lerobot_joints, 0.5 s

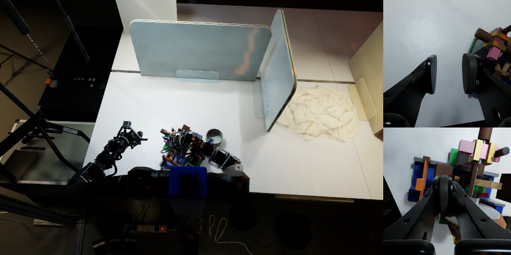R joints 39 8 -57 103 32 7 -80, 280 86 217, 27 46 -84, 94 -33 12, 0. L joints -6 -67 23 110 -76 18 33, 319 270 238, 67 -19 -72, -10 -98 17, 31. Camera -200 -13 1278, 48 1 -88, 4 -100 1
{"right_j1.pos": 38.6, "right_j2.pos": 8.3, "right_j3.pos": -57.1, "right_j4.pos": 102.9, "right_j5.pos": 31.7, "right_j6.pos": 6.7, "right_j7.pos": -79.7, "right_grip.pos": 0, "left_j1.pos": -5.6, "left_j2.pos": -66.7, "left_j3.pos": 22.5, "left_j4.pos": 109.5, "left_j5.pos": -76.3, "left_j6.pos": 18.1, "left_j7.pos": 33.0, "left_grip.pos": 37}

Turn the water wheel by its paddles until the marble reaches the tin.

{"right_j1.pos": 49.9, "right_j2.pos": 13.6, "right_j3.pos": -42.4, "right_j4.pos": 70.2, "right_j5.pos": 58.1, "right_j6.pos": 9.9, "right_j7.pos": -70.8, "right_grip.pos": 0, "left_j1.pos": -5.6, "left_j2.pos": -66.7, "left_j3.pos": 22.5, "left_j4.pos": 109.5, "left_j5.pos": -76.3, "left_j6.pos": 18.1, "left_j7.pos": 33.0, "left_grip.pos": 37}
